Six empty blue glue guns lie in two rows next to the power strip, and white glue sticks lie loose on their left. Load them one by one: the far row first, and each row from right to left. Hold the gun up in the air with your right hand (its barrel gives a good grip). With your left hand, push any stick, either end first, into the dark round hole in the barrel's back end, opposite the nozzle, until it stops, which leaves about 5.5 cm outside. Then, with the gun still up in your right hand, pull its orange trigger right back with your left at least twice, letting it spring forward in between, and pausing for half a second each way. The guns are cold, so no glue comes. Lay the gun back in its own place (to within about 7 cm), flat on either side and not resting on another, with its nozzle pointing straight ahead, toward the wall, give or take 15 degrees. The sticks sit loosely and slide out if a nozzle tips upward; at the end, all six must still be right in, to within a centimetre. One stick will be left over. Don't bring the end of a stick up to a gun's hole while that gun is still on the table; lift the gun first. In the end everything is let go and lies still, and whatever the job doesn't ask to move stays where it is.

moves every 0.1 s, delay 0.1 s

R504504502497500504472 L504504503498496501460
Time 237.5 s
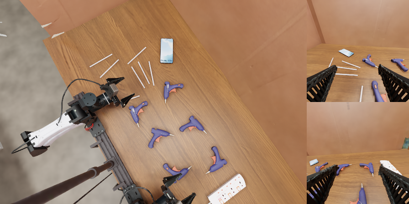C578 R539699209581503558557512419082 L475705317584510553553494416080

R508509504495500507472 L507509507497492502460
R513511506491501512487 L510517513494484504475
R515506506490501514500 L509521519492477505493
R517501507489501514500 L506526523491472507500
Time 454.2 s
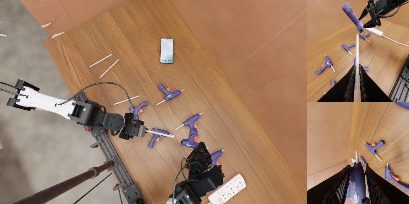C578 R553697248527561574465578449030 L497689263580556481477500403006

R492507502 L502495494
R493507501 L502496495
R493507501 L502496496
R494505501 L502497497
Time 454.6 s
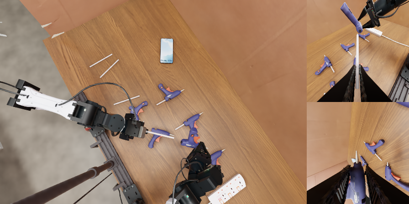C578 R553698248527561574463578449030 L497688262580556480476500403006

R495503502 L501498498
R497500501
hold
hold
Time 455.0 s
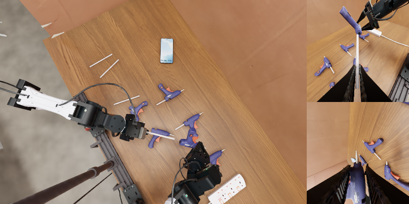C578 R552699249526561574463578449030 L498688262580557480475500403006

hold
hold
hold
hold
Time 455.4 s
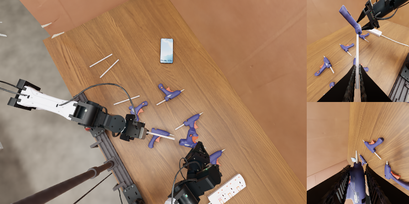C578 R551698249525561575463578449030 L498688262580557480475500403006

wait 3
L504498497499499499495
L506497495499498499495
L507497494
L505500498500496501495
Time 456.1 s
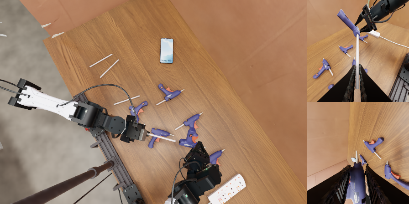C578 R551698249525561575463578449030 L499687259580555478473500404006

L506500500500495501495
L506498500499495500495
L507498499499495499495
L507499499499495500495
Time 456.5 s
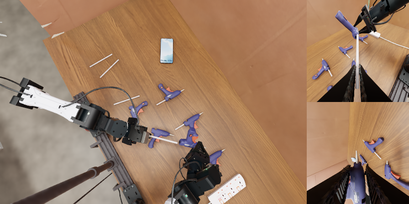C578 R551698249525561575463578449030 L501686257581555479475500403006

L506500501499495500495
L504501502499496501495
L502501503500496501495
L501501503
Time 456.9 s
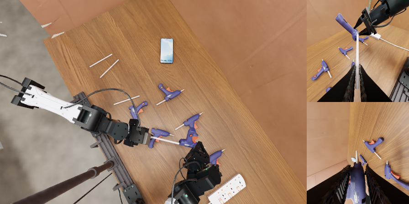C578 R551698249525561575463578449030 L502686257582554480476500403006

L500502504
L500503504
L500504503
L500503502
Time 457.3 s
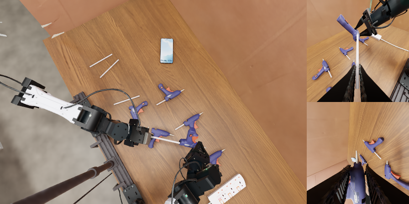C578 R551698249525561575463578449030 L502686257582554482478500402006

L499503501
hold
hold
hold
